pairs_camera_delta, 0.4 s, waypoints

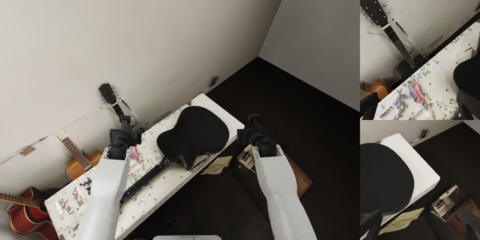R 330 49 858, 5 -29 96, 99 -10 -8, 89. L -247 57 851, -10 -29 95, 99 6 12, 90. Base. Camera 1126, 1 -56 -83

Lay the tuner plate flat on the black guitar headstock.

R: grip=-1 | L: position x=+0 y=+0 z=+0 grip=-1 | base forward=+19 left=-1 turn_left=-1.6
